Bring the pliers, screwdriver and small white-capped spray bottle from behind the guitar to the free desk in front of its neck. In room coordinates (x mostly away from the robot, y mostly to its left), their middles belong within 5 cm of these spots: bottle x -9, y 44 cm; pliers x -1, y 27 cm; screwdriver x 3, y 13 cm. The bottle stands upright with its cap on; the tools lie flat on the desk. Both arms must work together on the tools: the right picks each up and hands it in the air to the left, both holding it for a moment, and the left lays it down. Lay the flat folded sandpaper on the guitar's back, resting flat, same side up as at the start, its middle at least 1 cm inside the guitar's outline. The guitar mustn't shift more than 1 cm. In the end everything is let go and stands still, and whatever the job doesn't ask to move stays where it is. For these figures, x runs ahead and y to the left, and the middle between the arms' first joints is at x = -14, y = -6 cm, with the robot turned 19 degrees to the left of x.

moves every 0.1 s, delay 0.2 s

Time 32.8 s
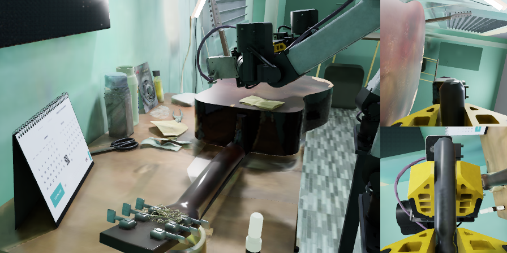C522 R547538478426508434515599495017 L535541483507506600482402507018

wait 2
R500500499500499501524
R500500499500499501524
R500501500499500500515
R499505501
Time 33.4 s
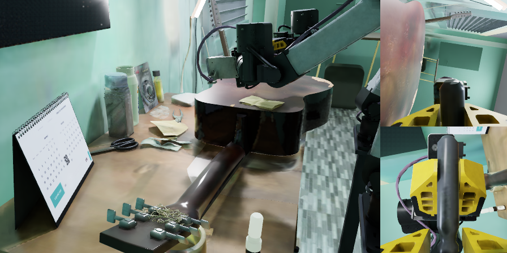C522 R547537477426506433512599495039 L535542483507506600482402507018

R499506501499501497500
R499507501499501496500
R502507507499501496500
R506507513499501496500
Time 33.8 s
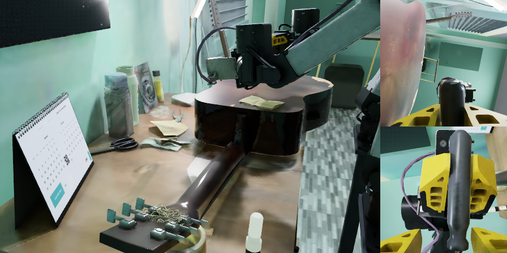C522 R547536477426505432511599496040 L535542483507506600482402507018

R509507523501502494500 L501499495498499499500
R511506533503502493500 L500499491496498499500
R504504536507503489500 L500501480491495498500
R497502535510503486500 L500501471486493498500
R488504533512503482500 L499508461481489498500
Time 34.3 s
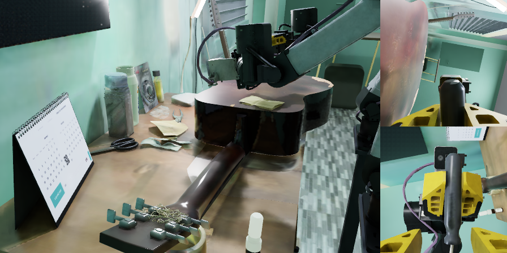C522 R549537488423511437516599497040 L536543482506510599479403511018

R483515535513503477500 L499516456476488497500
R477526539514504471500 L503532451470486494500
R474531543516505468500 L506544447465484492500
R470536546518506466500 L511557441460482490500
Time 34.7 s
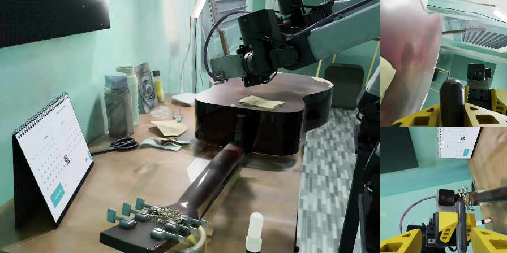C522 R540531500423528443528595509040 L535543471494527596476406525018

R469540547519507465500 L514564437456481489500
R467547549521510466500 L515569436454480489500
R466551550521513467500 L516572434453480489500
R464555550522517471496 L518576436453480489500
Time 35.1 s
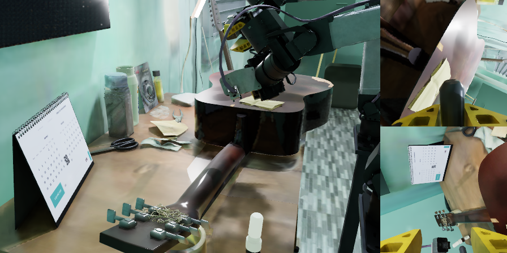C522 R523536515429556457552582522040 L538558455482561577461423551018

R462556550523520474500 L520581437452479488500
R463559549525524478500 L520582442453479488500
R463560551525528482500 L515580446454477489500
R468562551525530485500 L511572454458478491500
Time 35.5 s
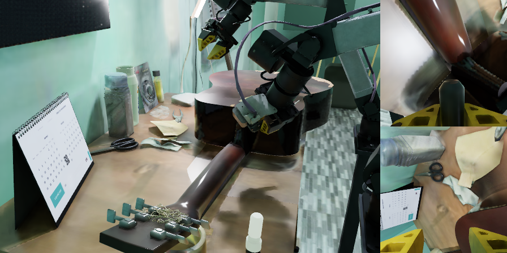C522 R506548530437576483571565529037 L542579441478588541444454569018

R470561552526530489500 L508562461462480493500
R475560551526528491500 L506545469471485495500
R479557549525525493500 L505533475478489496500
R486553544523521494500 L506521479485493497500
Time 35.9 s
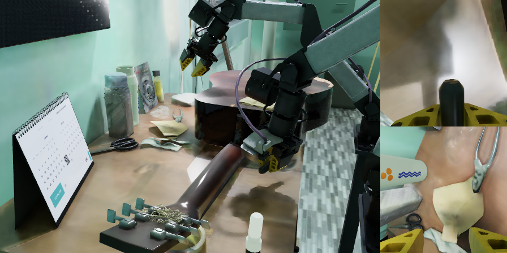C522 R495567542447583516584549524037 L545600432484599503430487570018

R491550540520518494500 L508516481487495496500
R497548534517514493500 L509512482490497495500
R501550529514511491500 L510510483491498495500
R505549522510508491500 L509507484492499496500
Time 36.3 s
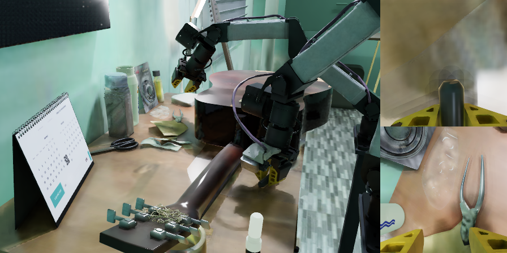C522 R490582552455580539589540519037 L545605430485599494426493567018

R507545518507506491500 L509505485492499496500
R508535514505505493500 L510505484492499496500
R508530511503503493500 L510505484492499496500
R508524508503503493500 L510504485493499496500
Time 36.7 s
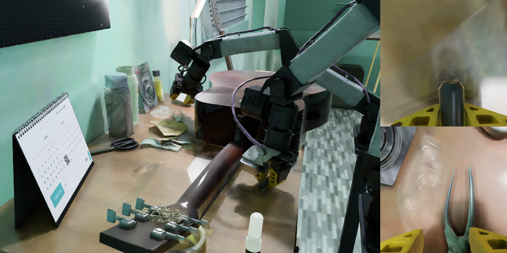C522 R490593556461580546592535518037 L545606430485599493426494567018

R509521506502502493500 L510504485493499496500
R509517506502502494500 L509503488494499496500
R509514505502502494500 L506502492496500497500
R509513505502502494500 L504501496
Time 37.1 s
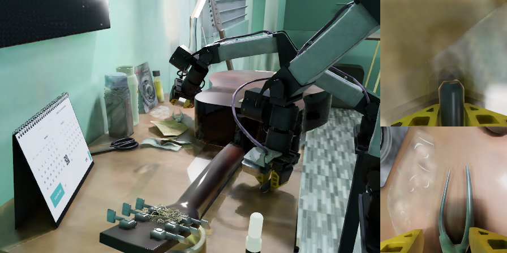C522 R490596556462580546592534517037 L546607427488599489426498567018

R509513505502502494500 L503501497
R509513505502502494500 L502501499
R508511503501501495500
R506506502501501497500
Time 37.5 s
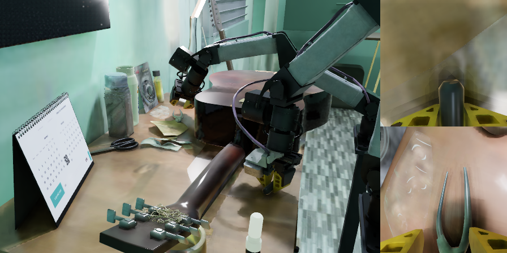C522 R490598557464580548593532517037 L547607427488598487425500567018

R503501502
R502500501
hold
hold
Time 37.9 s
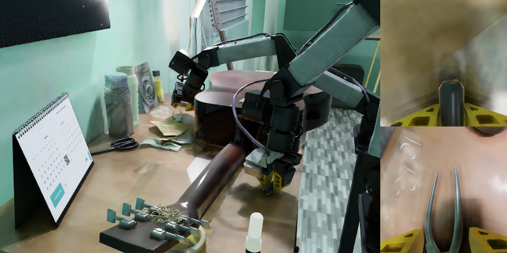C522 R492599558467581549594529516037 L547607427488598487425500567018

hold
hold
hold
R499497500
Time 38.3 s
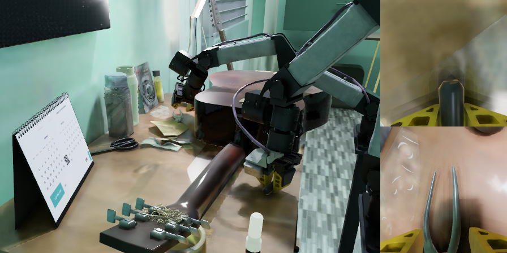C522 R492600558468581549595528516037 L547607427488598487425500567018

R499496500
R498496500
R498496500
R498495500
R498495500
R498496500
R498496500
R498496500
R498496500 L501501499500500500521
R498496500 L501501499500500500521
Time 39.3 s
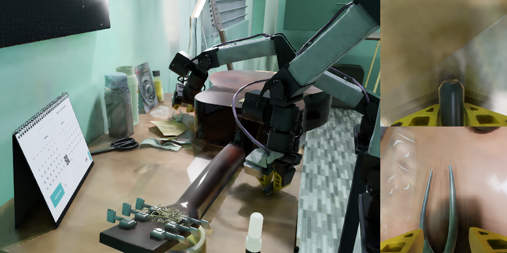C522 R492601558468581549595528516037 L547607427488598487425500567018

R499496500 L499501501501500500513
R499496500 L494501505503500502500
R499496500 L494501505503500503500
R499497500 L495501506503500503500
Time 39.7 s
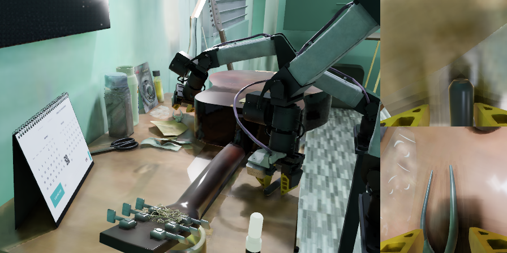C522 R492601558468581549595528516037 L548607425491598485426504567037

R500498501497499500500 L495494506503500503500
R501500503495498500500 L494486505503500503500
R502505504492497499500 L494465507502501508500
R505515504490496497500 L493444509502502513500
R507523501491496496500 L489424517511506524500
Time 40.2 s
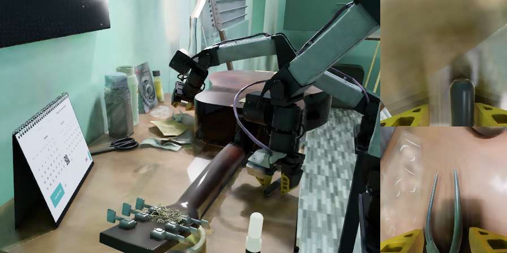C522 R491598559465581547594531516037 L550606424492598483426506567037

R507533497492496495500 L487415520520508531500
R507537492493496494500 L491420519531511531506
R505532491495497495500 L492426521540514530506
R501527492497497496500 L495436525546518527506
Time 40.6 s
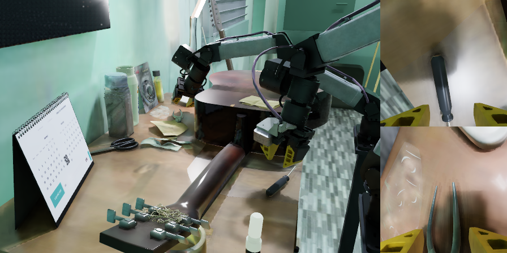C522 R493599561465584542594532515037 L549583429468595501435477572040

R499525494497498497500 L496439531550522525500
R498524494498498497500 L495435539554525525500
R499526494497498497500 L495429545556528527500
R499526494497498497500 L497424547556530528505
